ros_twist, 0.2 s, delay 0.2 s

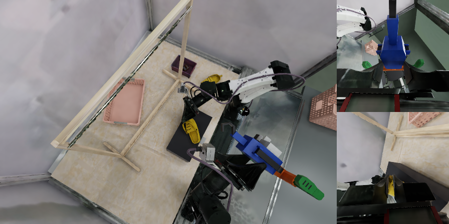R 243 -30 177, 50 82 -29, 26 -46 -85, 14. L -6 84 495, -32 -93 21, -29 30 91, 62. Camera 206 209 1007, 14 -27 -95, -89 -46 0

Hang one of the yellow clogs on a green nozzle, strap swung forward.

right_twist: {linear: {x: 0.003, y: -0.012, z: -0.022}, angular: {x: 0.12, y: 0.26, z: -0.14}}
right_gripper: {position: 0.000}
left_twist: {linear: {x: 0.000, y: 0.000, z: 0.000}, angular: {x: 0.00, y: 0.00, z: 0.00}}
left_gripper: {position: 0.022}
